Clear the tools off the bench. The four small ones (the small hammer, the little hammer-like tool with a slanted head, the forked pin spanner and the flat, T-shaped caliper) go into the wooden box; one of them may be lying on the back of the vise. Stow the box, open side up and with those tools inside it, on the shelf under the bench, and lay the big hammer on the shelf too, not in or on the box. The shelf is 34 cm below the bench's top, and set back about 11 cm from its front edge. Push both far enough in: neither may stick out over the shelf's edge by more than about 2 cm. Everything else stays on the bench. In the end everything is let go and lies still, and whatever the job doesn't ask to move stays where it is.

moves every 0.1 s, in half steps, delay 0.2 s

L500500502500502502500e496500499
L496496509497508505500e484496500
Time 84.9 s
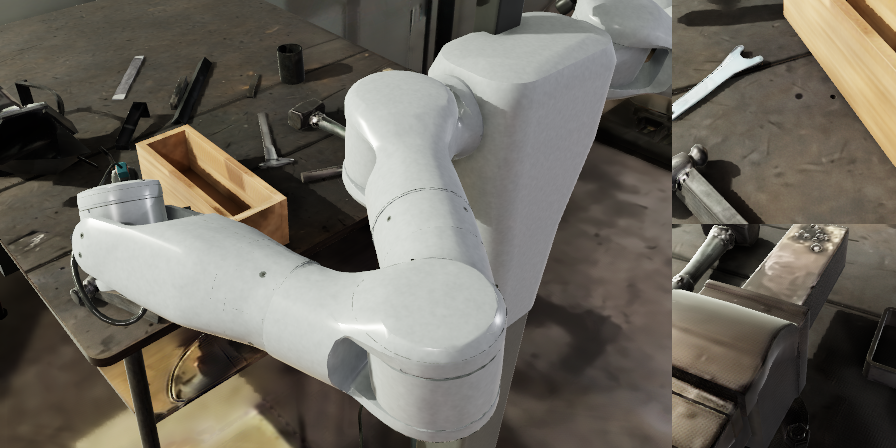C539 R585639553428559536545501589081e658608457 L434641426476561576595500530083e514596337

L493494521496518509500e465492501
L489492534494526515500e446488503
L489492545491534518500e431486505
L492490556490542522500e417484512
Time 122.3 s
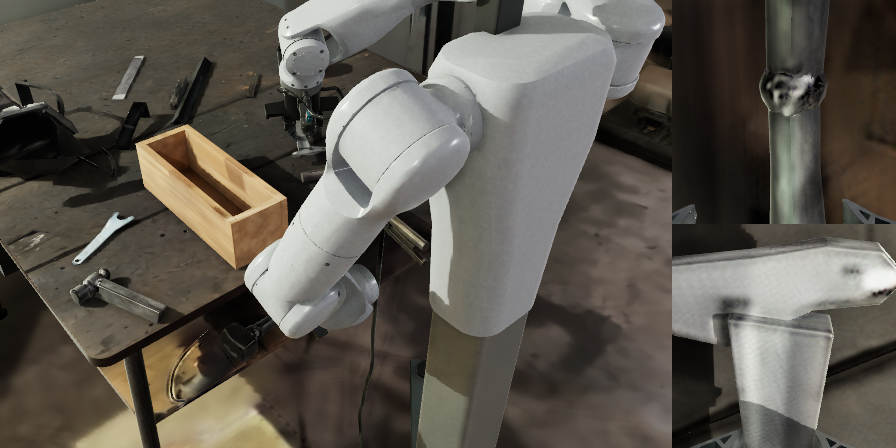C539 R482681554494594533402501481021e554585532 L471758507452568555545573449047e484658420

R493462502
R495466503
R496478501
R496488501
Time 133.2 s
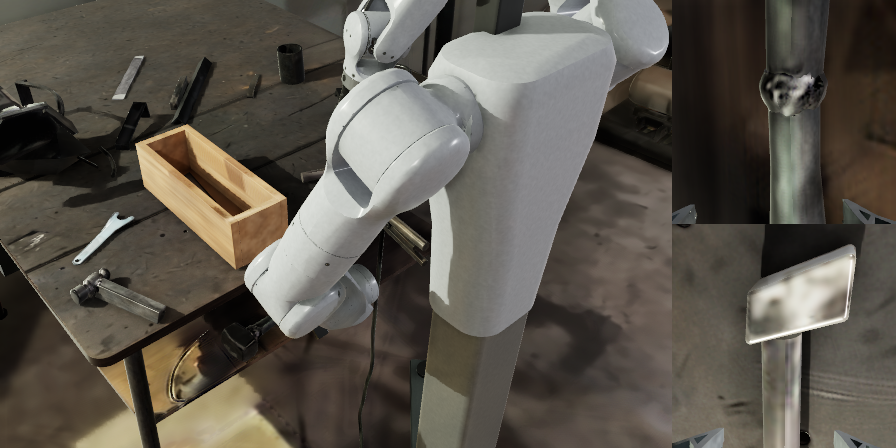C539 R502678530478597508532515407035e563553523 L471758507452568555545573449047e484658420

R493530502
R493532502
R493532502
R495526503
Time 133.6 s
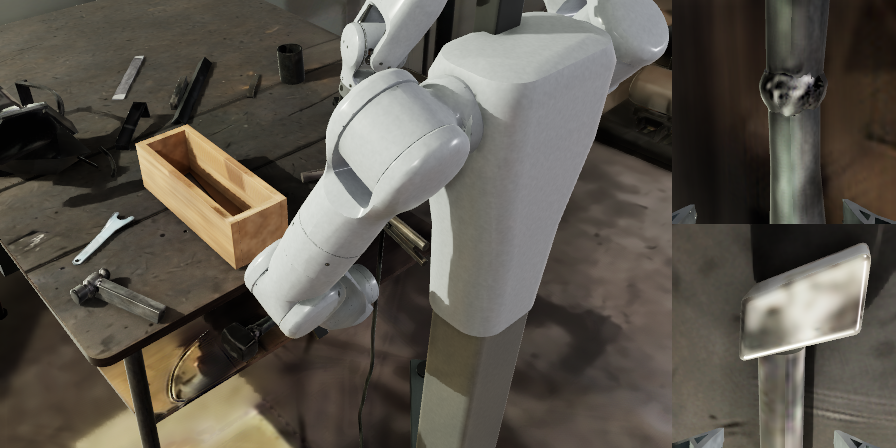C539 R500683531478597509532515407035e560557524 L471758507452568555545573449047e484658420

R498518501
R498514501
R498508501500500500488
R498504501500500500488
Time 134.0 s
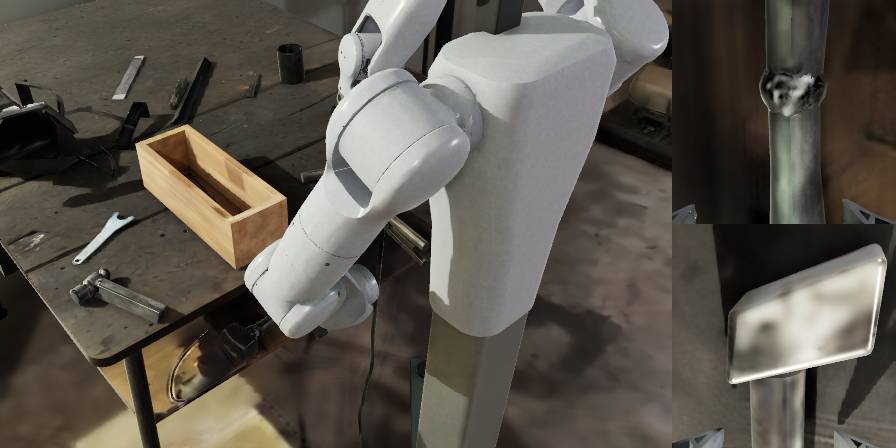C539 R500687531478597508532515407035e558560525 L471758507452568555545573449047e484658420

R498502501502500500490
R497502505
R499500506
hold
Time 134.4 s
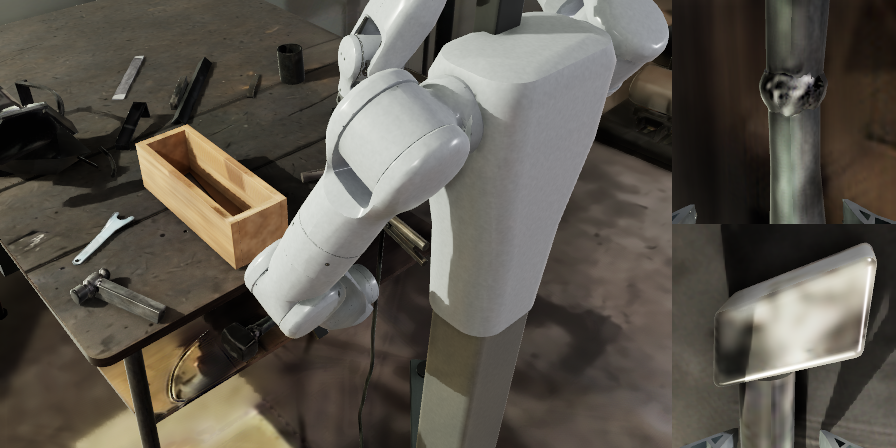C539 R500687531479597508533515407025e557560525 L471758507452568555545573449047e484658420

hold
hold
R500500502500500500476
R500500502500500500476
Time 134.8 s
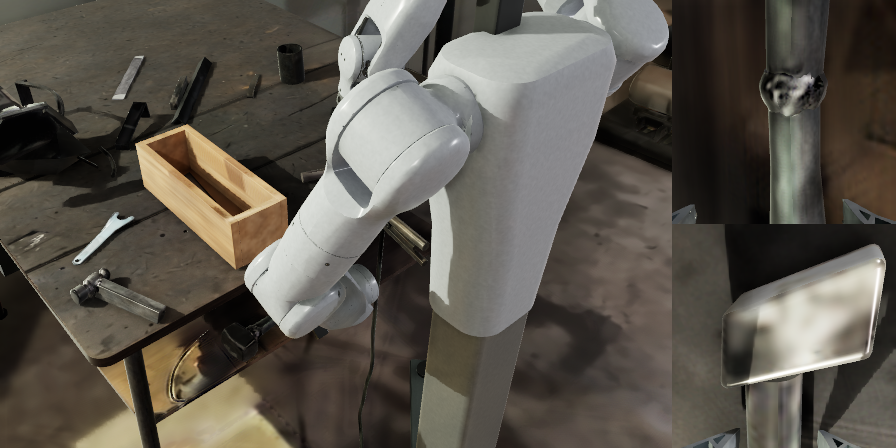C539 R500687531478597509533515407024e557560525 L471758507452568555545573449047e484658420

R498500500500500500485
R498500500500500500485
R498500500500500500485
R498488500500502502490
R496476499501504504490
R494468500501504504490
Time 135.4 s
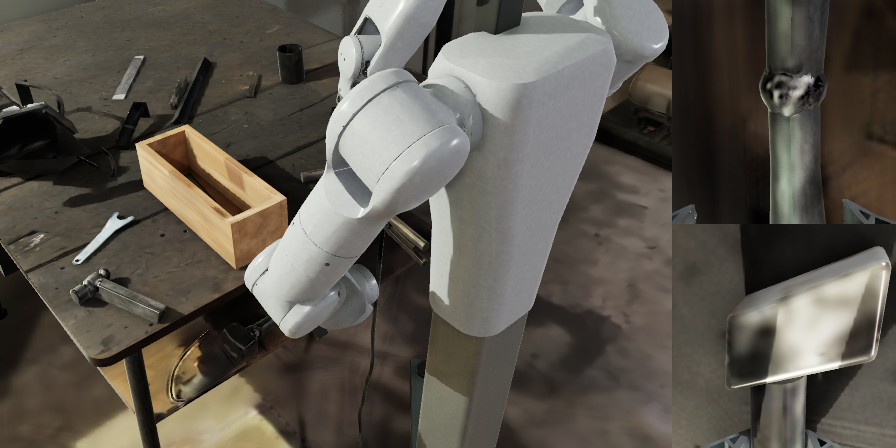C539 R500687531478597509532515407016e558559525 L471758507452568555545573449047e484658420

R492466500501504504490
R492466500501506504490
R494468500501506504490
R490470499502508509490
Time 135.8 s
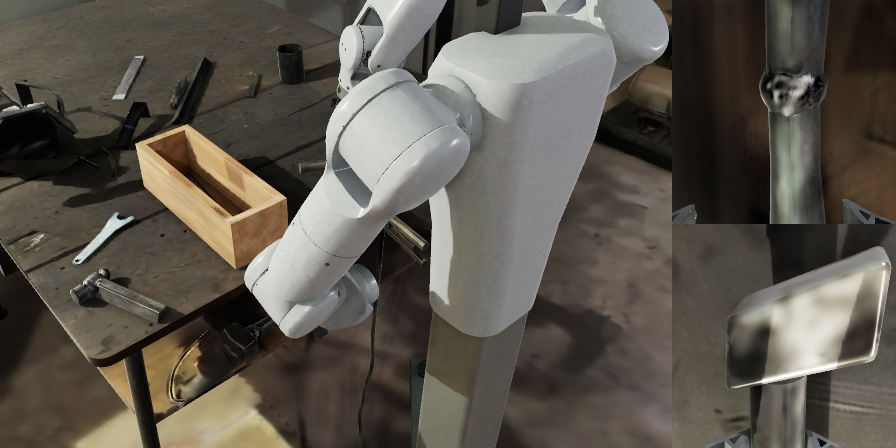C539 R499681531476597510528517406016e560556524 L471758507452568555545573449047e484658420

R485470500503512513490
R482470498502514515490
R484470498501514513490
R484470496501514513490
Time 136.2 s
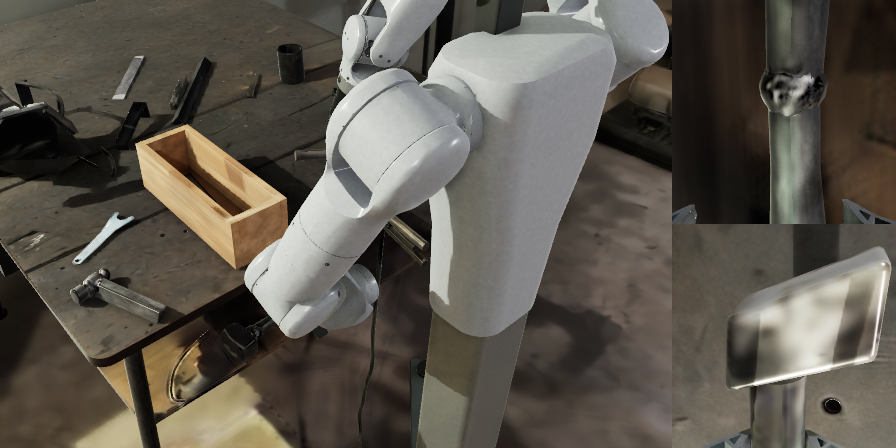C539 R497676531470594514519520404016e563553523 L471758507452568555545573449047e484658420

R482470498502516515490
R482470498502514515490
R484472498501514513490
R484472498501514513490
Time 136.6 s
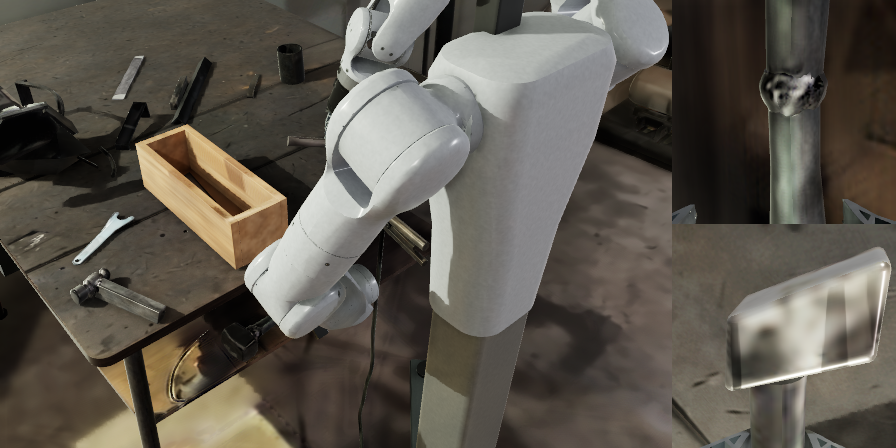C539 R494671531463591519507523403016e566552523 L471758507452568555545573449047e484658420

R482470498503514513490
R484470498503514513490
R484470498503514513490
R490482498502508509490
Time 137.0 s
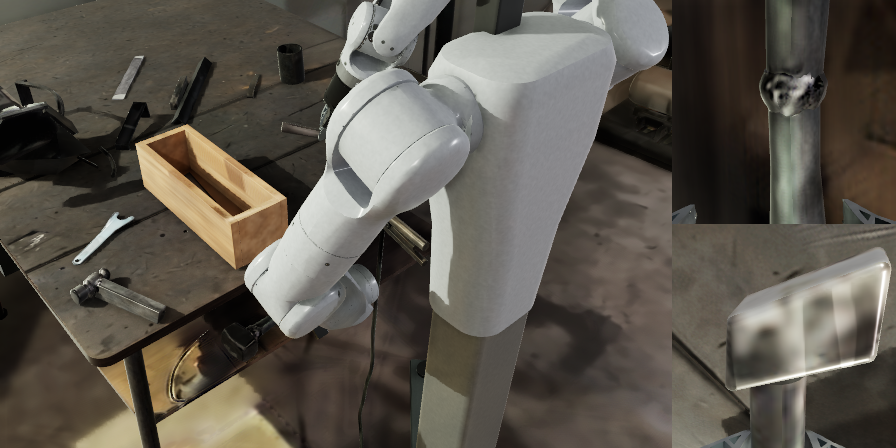C539 R491665531458587524494524403016e568551523 L471758507452568555545573449047e484658420

R495492497
hold
R498496500
R498496500
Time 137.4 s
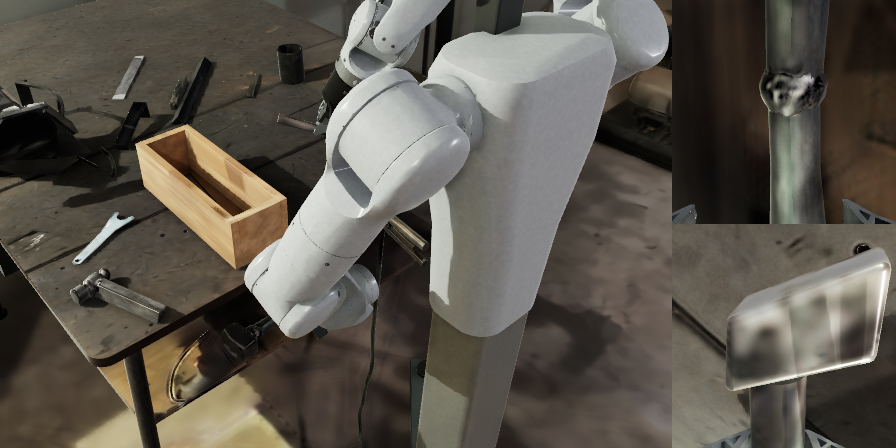C539 R490663530456586527490525404016e568550523 L471758507452568555545573449047e484658420

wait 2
R491496504500502500490e496502499
R471490509501508502490e484506498
R442484516504518507490e464514495
R419480510506524510490e446522493
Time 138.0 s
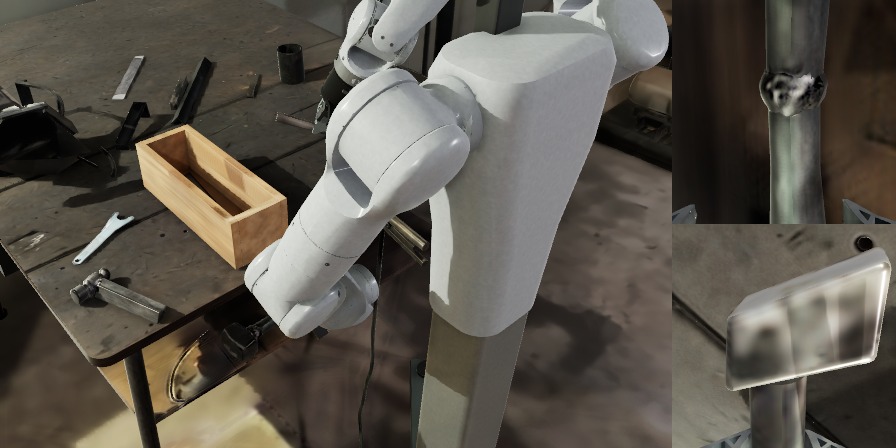C539 R487662531456585528487525404016e566551522 L471758507452568555545573449047e484658420

R404476496502530509490e433532489
R397478474496534507490e424538483
R400482448490536506490e417546477
R411492420481538501490e418552473
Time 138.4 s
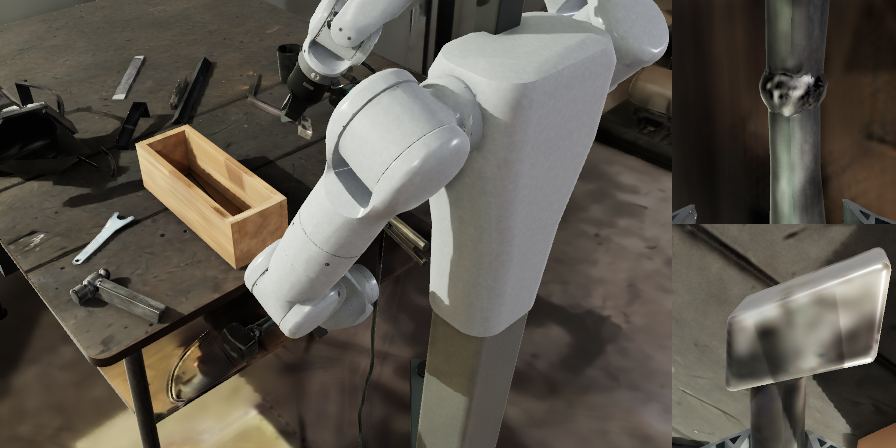C539 R470657532459582540463525410016e556556520 L471758507452568555545573449047e484658420

R426500395472536497490e421556468
R443506376467532492490e426558465
R460508364464528487490e435556463
R475508364463522482490e444552461
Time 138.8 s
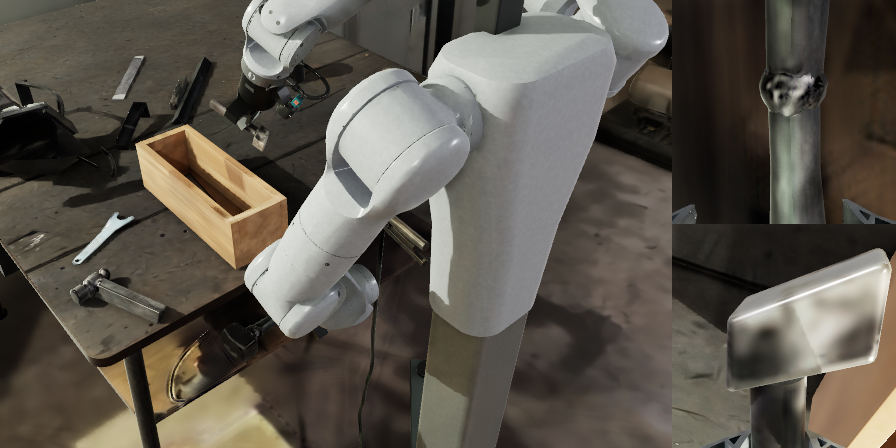C539 R456655514472589535439511421016e541565515 L471758507452568555545573449047e484658420

R488504377465516483490e455544466
R493502403472512487490e470532474
R497502439482506491490e482520483
R498502475493502496490e491510494
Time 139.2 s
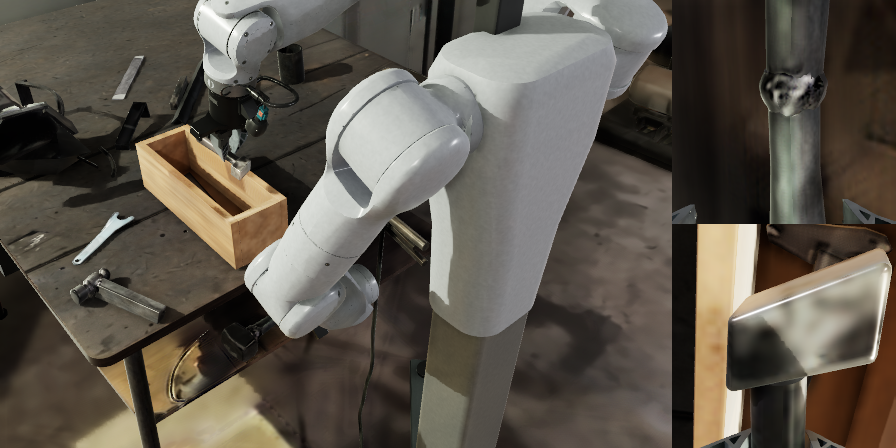C539 R454655491486598515429501429016e533573509 L471758507452568555545573449047e484658420

R500502494
hold
hold
hold
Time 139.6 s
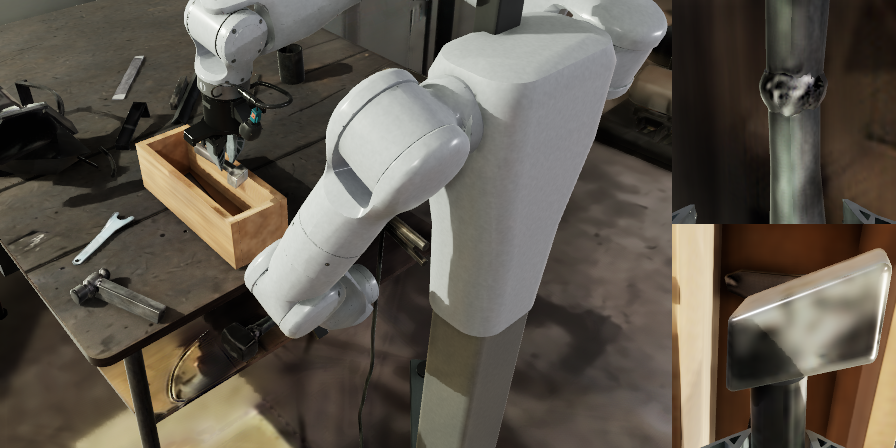C539 R454656488488599513429500430016e531576508 L471758507452568555545573449047e484658420

R498512500
R498524501
R500532502
R501532502
R501532504
R501532504
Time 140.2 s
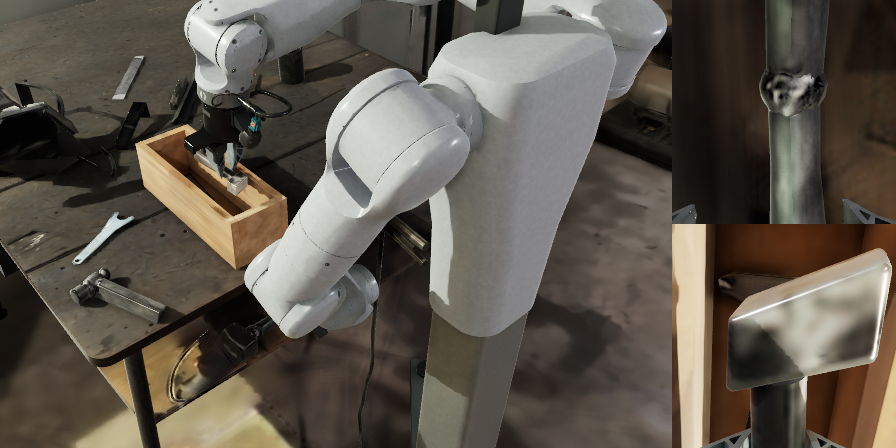C539 R453661488488598513429500430016e530578508 L471758507452568555545573449047e484658420

R500526502
R500526500
R500528500
R502532499
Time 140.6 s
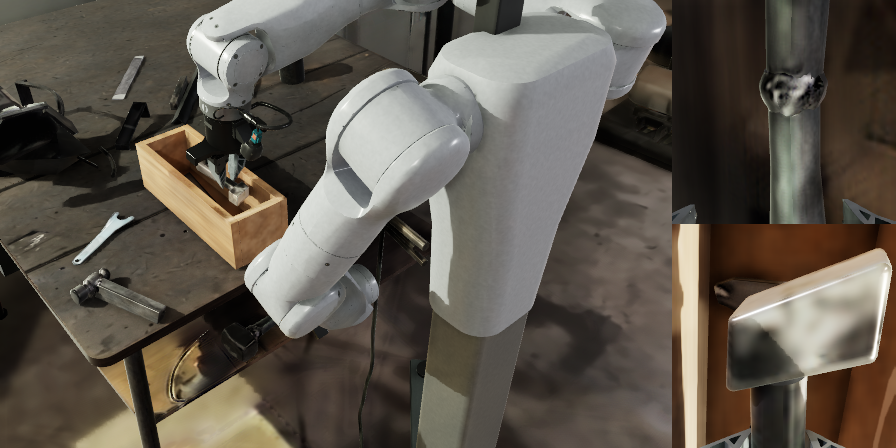C539 R453666489488598513429500430016e530581508 L471758507452568555545573449047e484658420

R500532498
R500532498
R500532500
R502528500
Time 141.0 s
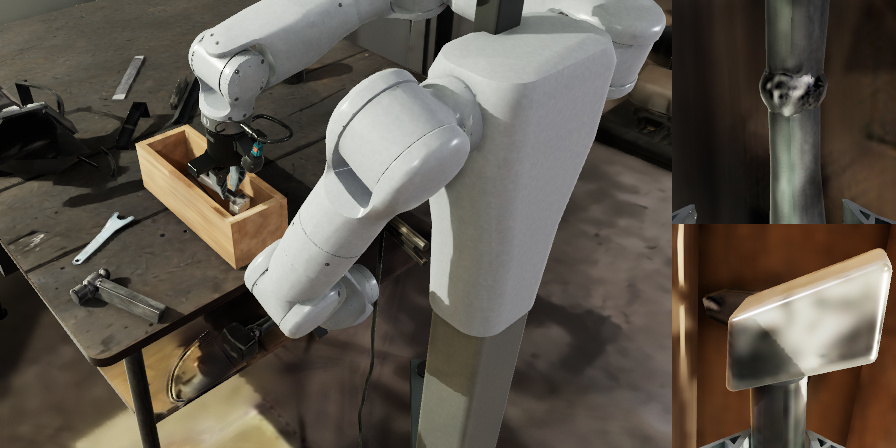C539 R453672489488598513429500430016e529584507 L471758507452568555545573449047e484658420

R502520500e500524506
R500514498e502522507
R501510496498500500514
R500504500500500500508
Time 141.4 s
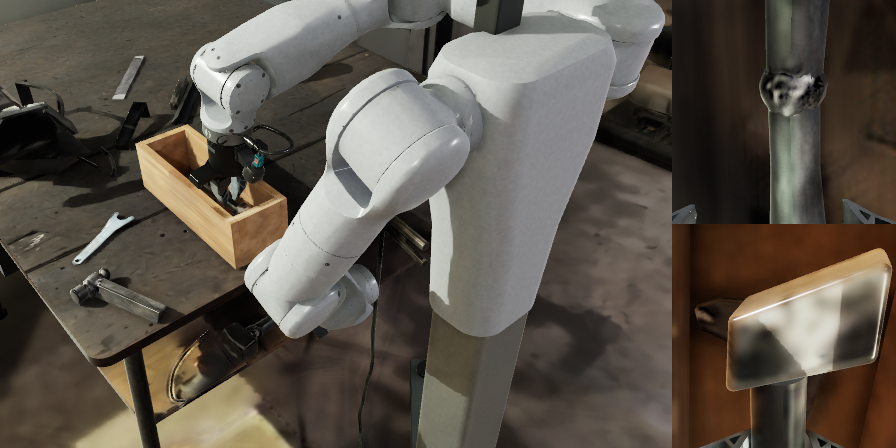C539 R453676489488598513429501430016e528587507 L471758507452568555545573449047e484658420

R500500500500500500506
hold
hold
hold
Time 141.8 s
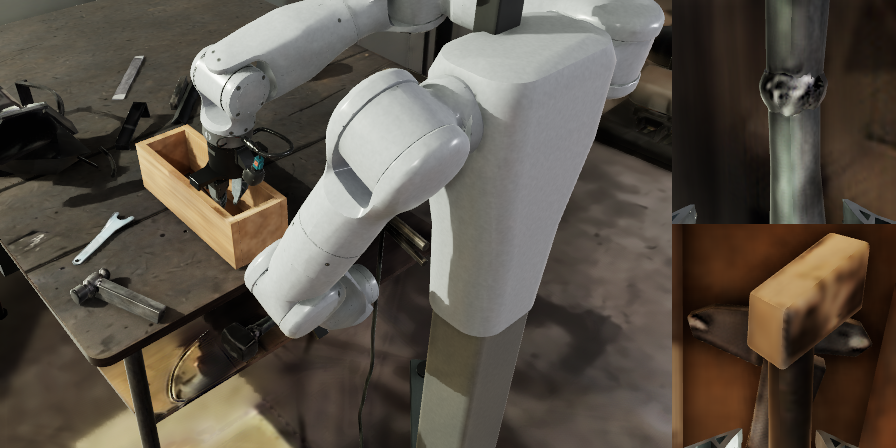C539 R453676489488598513429500430023e528588508 L471758507452568555545573449047e484658420

R502490500
R502478500
R500470500
R500468500
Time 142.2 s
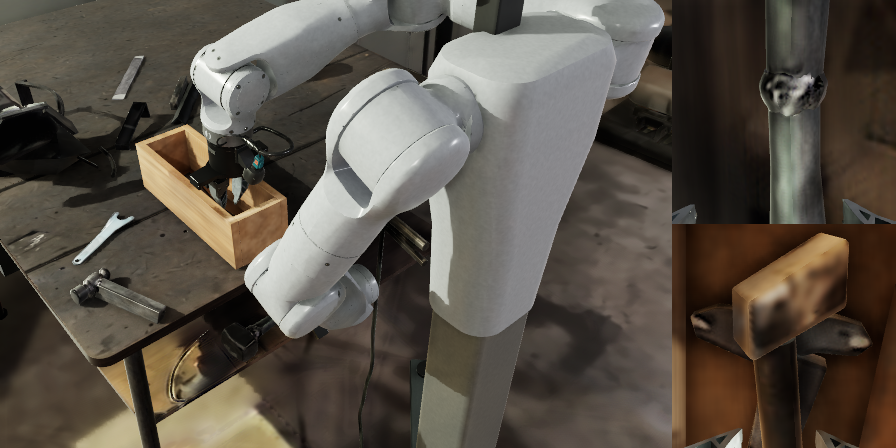C539 R453674489488598513429501430023e529587508 L471758507452568555545573449047e484658420

R500468500
R500470502
R500470500
R500470500
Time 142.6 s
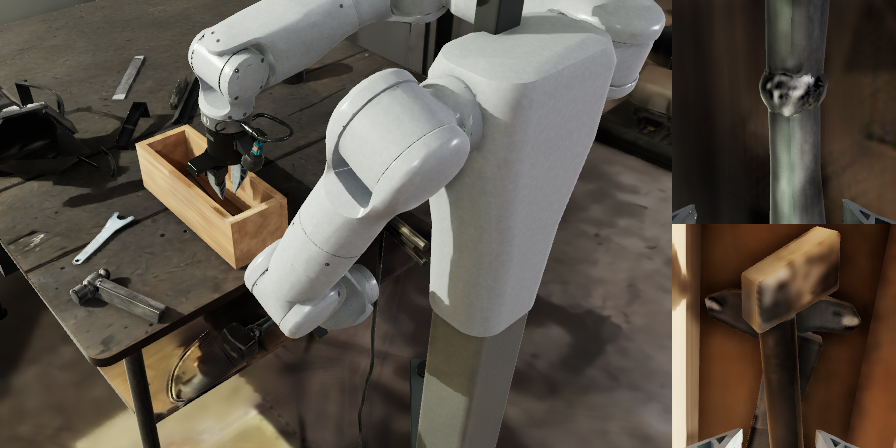C539 R453668489488598513429501430023e529584508 L471758507452568555545573449047e484658420

R498470500
R500470500
R500468500
R500470500
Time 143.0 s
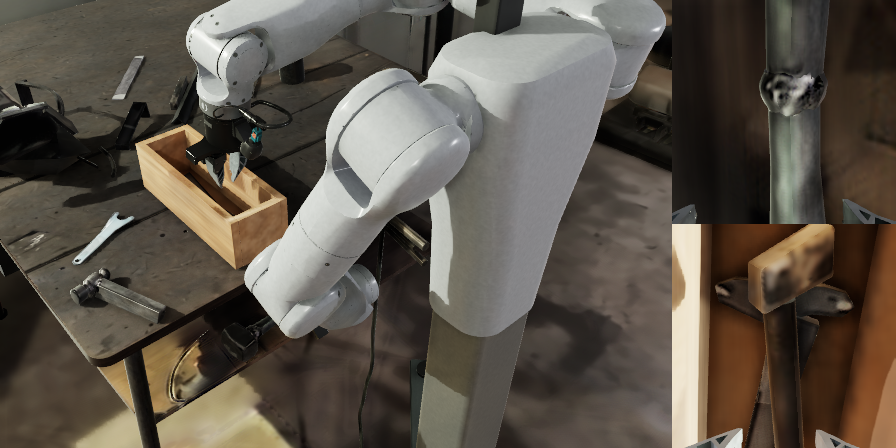C539 R453663489488598513429501430023e530581509 L471758507452568555545573449047e484658420

R500482500
R500494500
hold
hold
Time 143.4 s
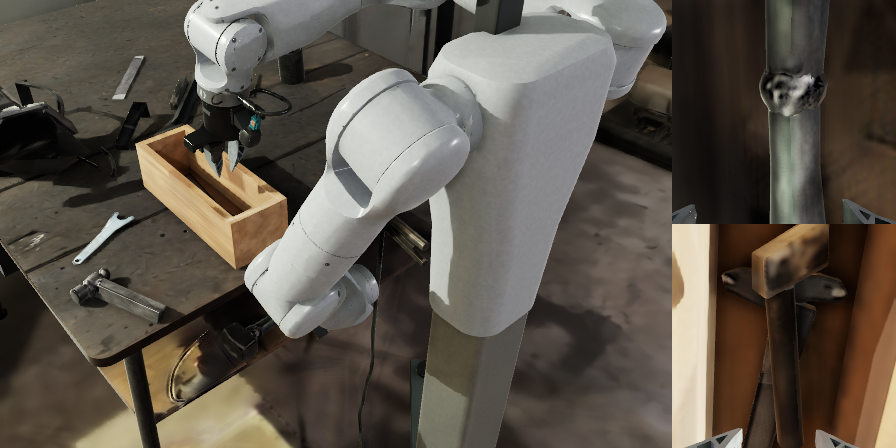C539 R453659489488598513429500430023e531578509 L471758507452568555545573449047e484658420

R505496520502500500500e508492508
R520484575506506500500e525472525
R545464648515514498500e551446542
R576440707519524497500e579424555
R610418734517532496500e605408557
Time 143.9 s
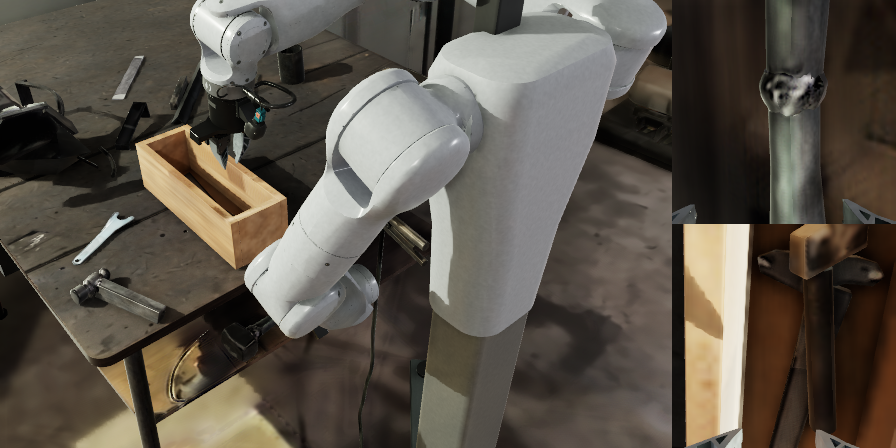C539 R458656502490598517426504432023e537573513 L471758507452568555545573449047e484658420

R642404738513538497500e631404552
R668400716506540501500e649408540
R681408674499542506500e658422528
R676424627491540510500e655442514
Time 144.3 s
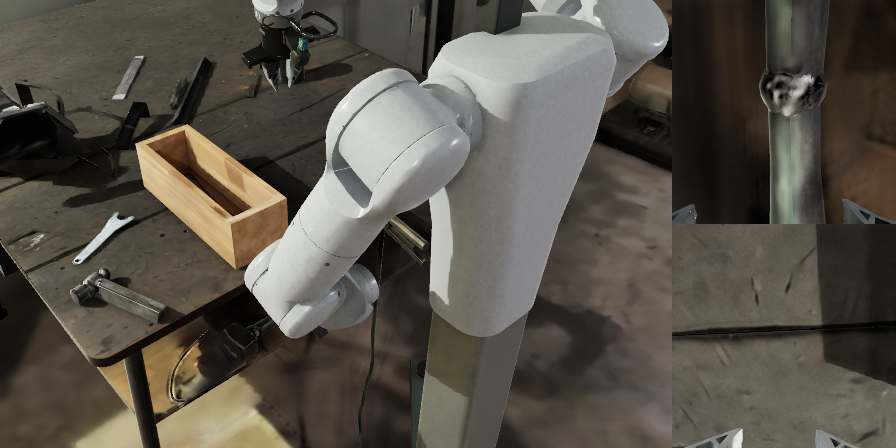C539 R484640546498596526413511452023e559557522 L471758507452568555545573449047e484658420

R651446581484532513500e637462504
R614466547484524513500e608480498
R566482523491516510500e566492498
R527494507497506505500e529498499
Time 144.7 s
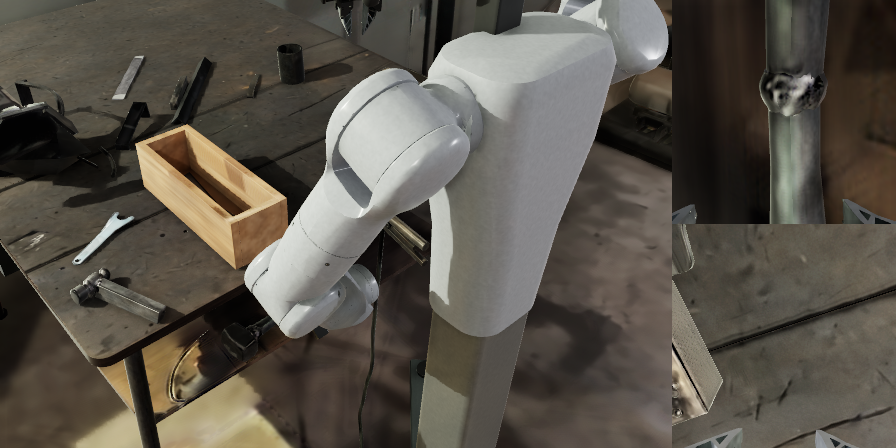C539 R514629564497598518404502472023e583548525 L471758507452568555545573449047e484658420

R506498500
hold
hold
hold
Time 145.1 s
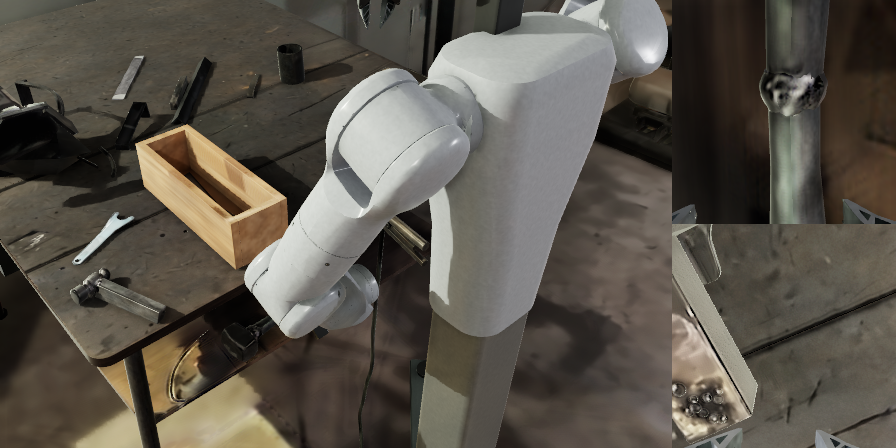C539 R518628565495598517403500475023e589547524 L471758507452568555545573449047e483658420

hold
L499500496e497500497
L497502487500504498500e487496486
L492502475500506494500e474492471
L486500459499506489500e461484457
L487496447498508485500e450478444
L488492433497512481500e443468432
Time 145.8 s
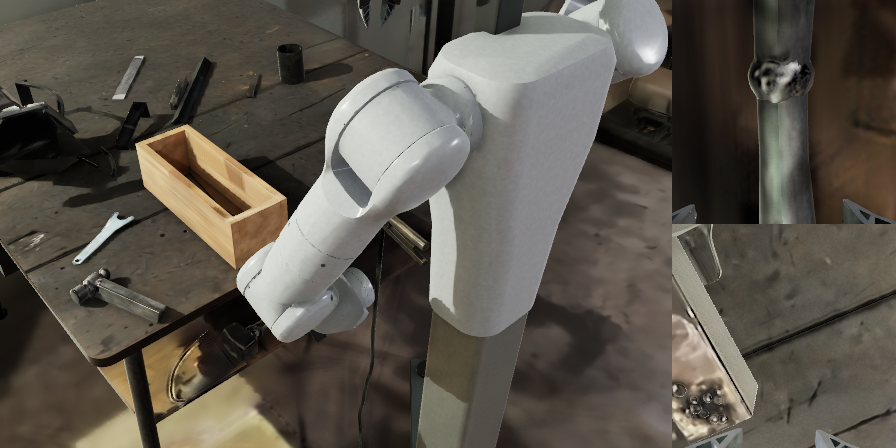C539 R518629565495598517403500475023e589547524 L470758504457570557547571447047e479656415

L490482425497514479500e439458423
L495472414497514479500e441446417
L507460407495516478500e444436412
L517448399494518476500e449424409
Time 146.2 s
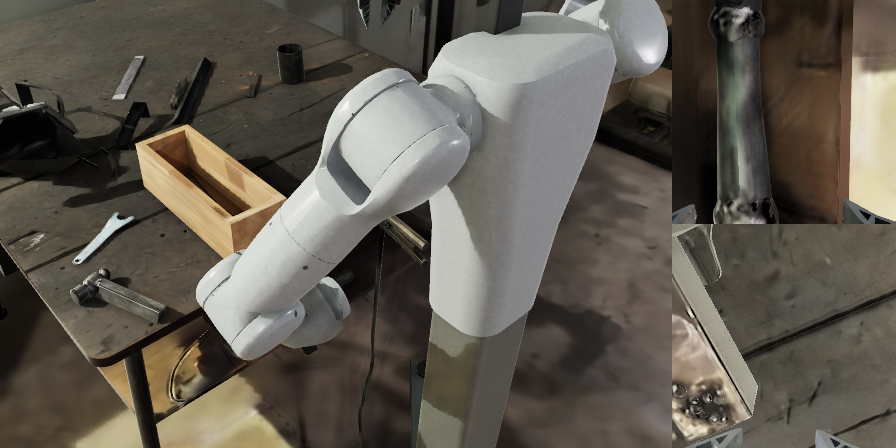C539 R518629565495598517403500475023e589547524 L469754490474576559552563442047e468647401

L526434397494520476500e455414410
L534424397493520478500e462406414
L544418400493520478500e473400421
L553412404492520475500e481398427
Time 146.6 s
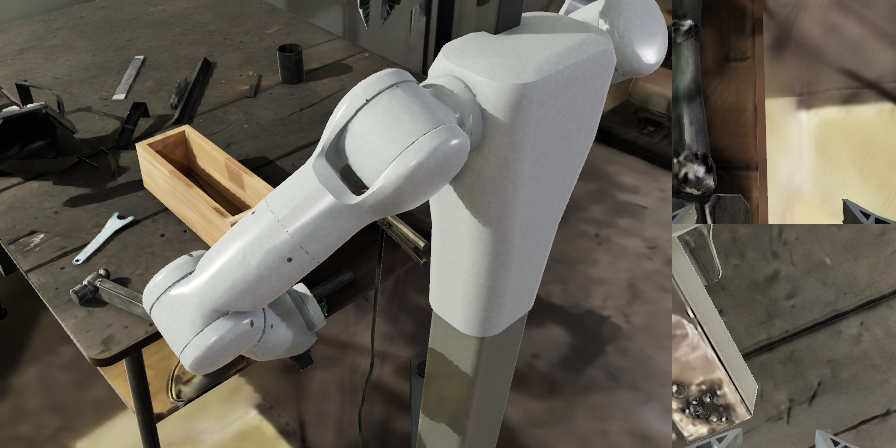C539 R518629565495598517403500475023e589547524 L475742471497581558553551432047e459632384

L556410409491518477500e489398435
L557410420494516482500e498402444
L557414430494516484500e504410453
L553424443496514484500e507422463
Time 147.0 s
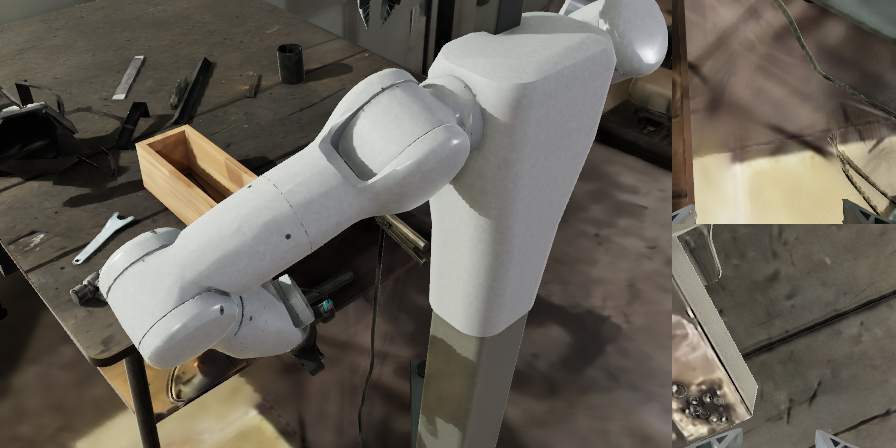C539 R518629565495598517403500475023e589547524 L488724453518583553550539423047e456613371

L544436455497512487500e509436471
L534452465496508491500e509452482
L519472480497504497500e505470489
L508488492e503488497
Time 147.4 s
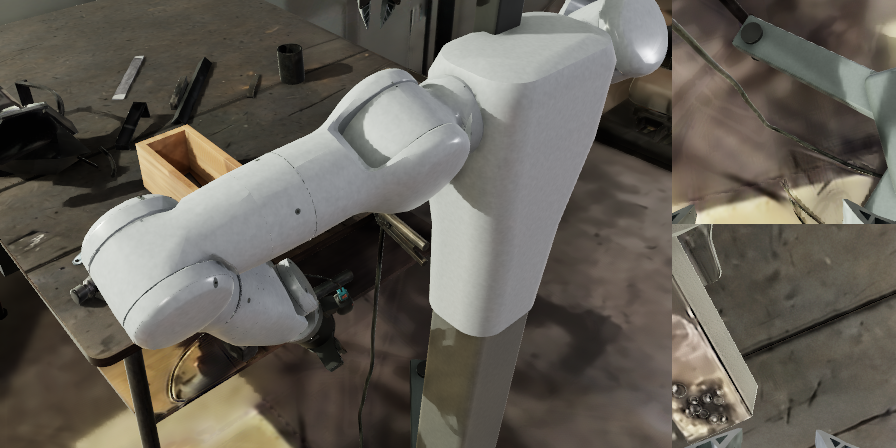C539 R518629565495598517403500475023e589547524 L497711444530582548546532417047e457600365

L503498497
hold
hold
hold
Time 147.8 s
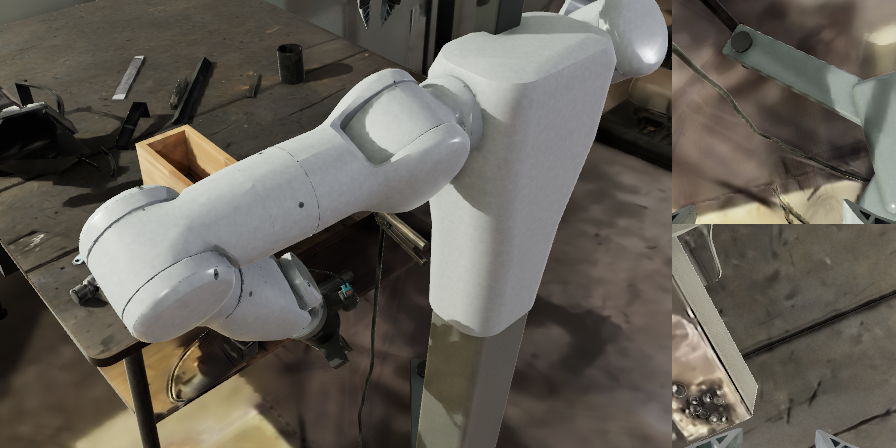C539 R518629565495598517403500475023e589547524 L498709443531582548546531417047e458597364

L498500500e500498500
L494498500500502500500e500498500
L487496501499504498500e500496500
L477494502496504499500e500494498
L467490506494504499500e500494498
L463484509494506499500e503494497
L456480512496508499500e503492495
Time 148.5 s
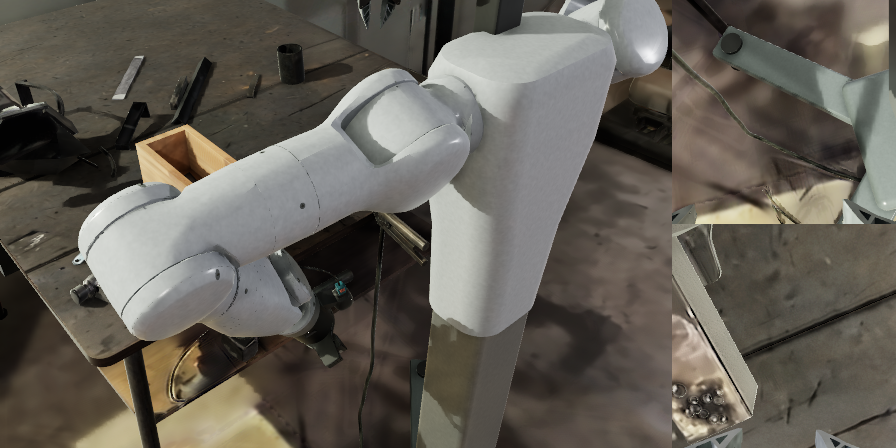C539 R518629565495598517403500475023e589547524 L496708442534583544544527414047e458596364

L454474511496508499500e506494493
L450468510496508499500e506494491
L447460513496510499500e509496490
L445454513496510499500e509498490
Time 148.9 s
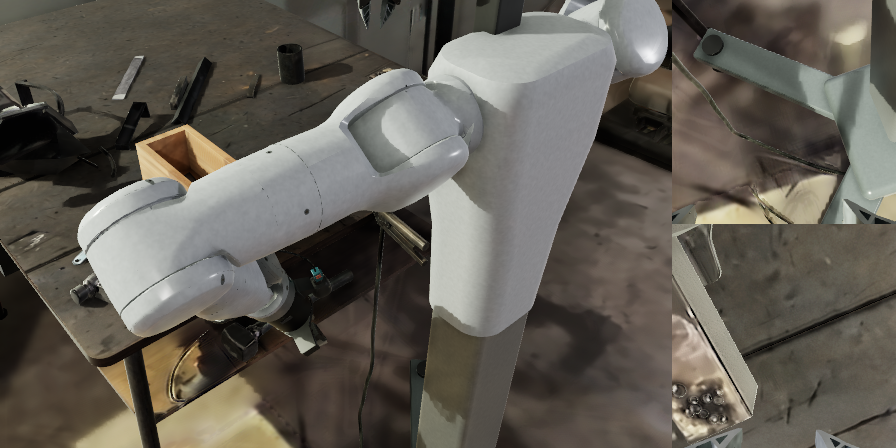C539 R518629565495598517403500475023e589547524 L487703443540584536538521410047e459595363

L445448515500510500500e509500488
L445444513500512500500e511502488
L448440512502512500500e509506490
L451436512504514501500e509508490
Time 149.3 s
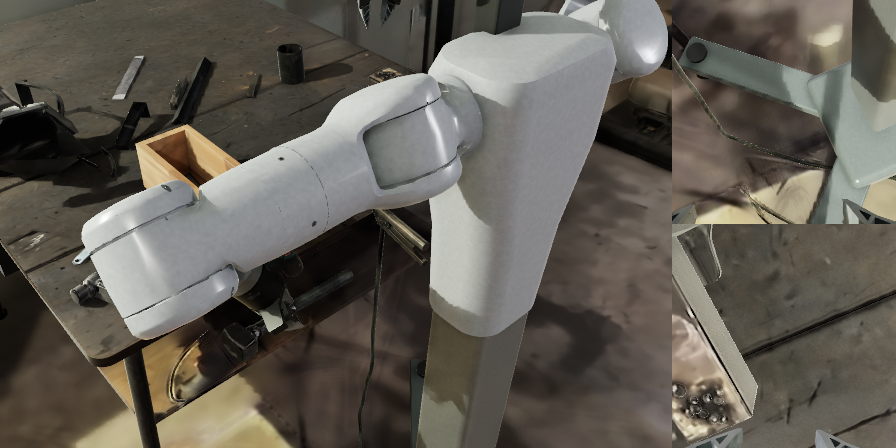C539 R518629565495598517403500475023e589547524 L478693444545584530529518406047e460595361

L455436507504514501500e509510490
L457438508505514503500e508512492
L460440504505514503500e508512494
L464444503505514503500e505514495
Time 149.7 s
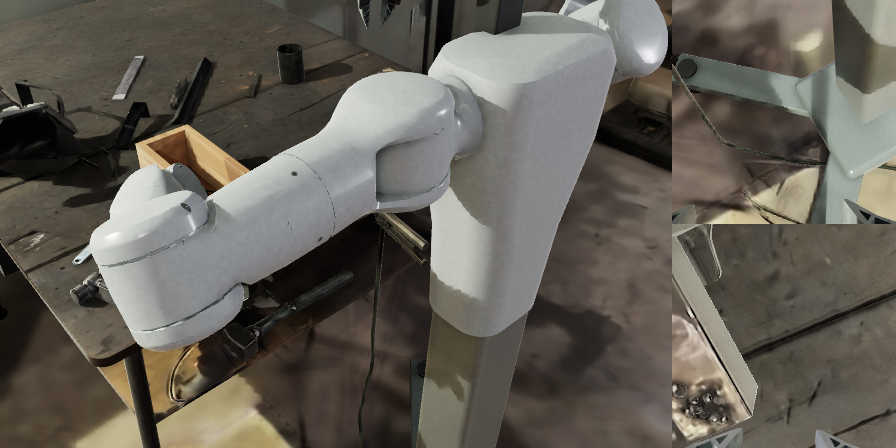C539 R518629565495598517403500475023e589547524 L471682444548584526520519404047e462596359

L465448501505512503500e505514497
L469454500505512503500e503512497
L473462499505510503500e502510499
L479468501505508503500e502510499
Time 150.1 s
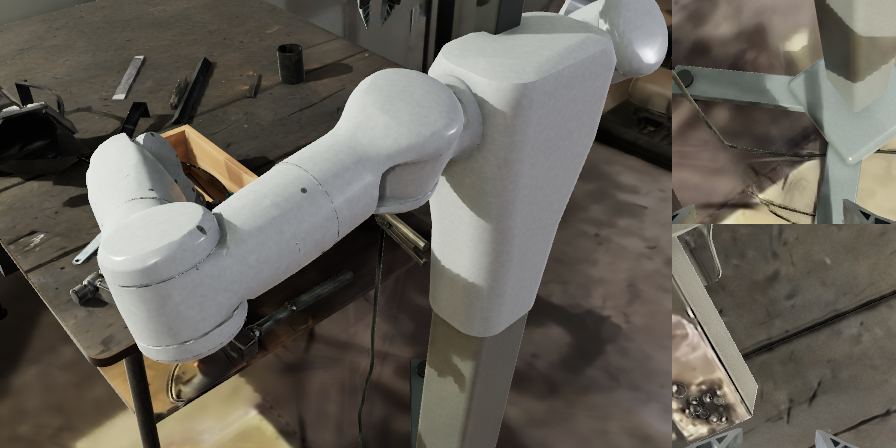C539 R518629565495598517403500475023e589547524 L465672443549584523509521403047e463598359

L485476500505506503500e502508499
L491486502e500504500
L496494501e500502502
L498496501
